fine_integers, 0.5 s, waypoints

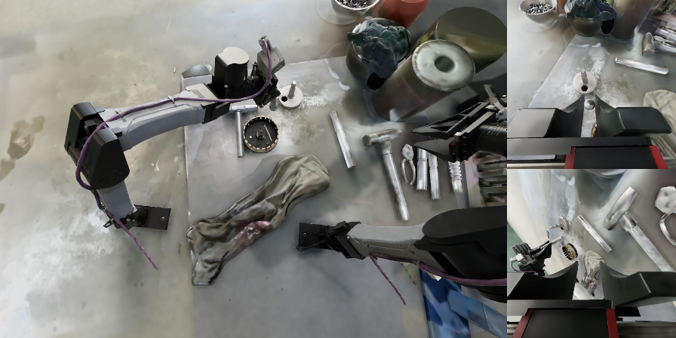R 289 -483 202, 54 36 -76, -49 -61 -63, 44. L 441 -107 138, 52 -78 -36, -83 -56 0, 20. Camera 72 -93 654, 20 6 -98, 10 -99 -4
28873,-48280,20223,-23401,9182,-5353,4440,44062,-10696,13844,19641,-10428,13462,1956

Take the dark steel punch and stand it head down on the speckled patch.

25749,-54495,17019,-25418,7015,-7845,3926,43644,-10134,9506,20229,-10541,12600,5042
